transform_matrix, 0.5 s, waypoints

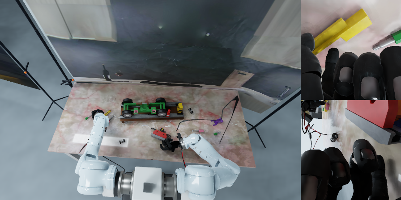R 327 -108 18, 54 45 -71, 49 -86 -17, 46, tips -41 -114 201, -14 -169 194, -6 -127 125, 12 -123 117, 18 -112 91. L 523 423 21, 20 -17 -97, 64 77 0, 29, tips -10 128 210, 7 154 199, 4 121 123, 13 120 110, 29 119 94. Camera -91 -23 1274, 54 3 -84, 5 -100 0
right matrix: 0.688 0.487 0.538 0.327 0.258 -0.857 0.447 -0.108 0.679 -0.168 -0.715 0.018; gripper: 0.046; thumb: -0.041 -0.114 0.201; index: -0.014 -0.169 0.194; middle: -0.006 -0.127 0.125; ring: 0.012 -0.123 0.117; little: 0.018 -0.112 0.091
left matrix: -0.738 0.644 0.202 0.523 0.622 0.765 -0.167 0.423 -0.262 0.002 -0.965 0.021; gripper: 0.029; thumb: -0.010 0.128 0.210; index: 0.007 0.154 0.199; middle: 0.004 0.121 0.123; ring: 0.013 0.120 0.110; little: 0.029 0.119 0.094

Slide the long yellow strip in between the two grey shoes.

right matrix: 0.687 0.488 0.538 0.327 0.258 -0.857 0.447 -0.108 0.679 -0.168 -0.715 0.018; gripper: 0.048; index: -0.014 -0.168 0.194; middle: -0.007 -0.127 0.124
left matrix: -0.740 0.642 0.201 0.523 0.620 0.767 -0.165 0.423 -0.260 0.003 -0.966 0.010; gripper: 0.028; little: 0.028 0.119 0.094
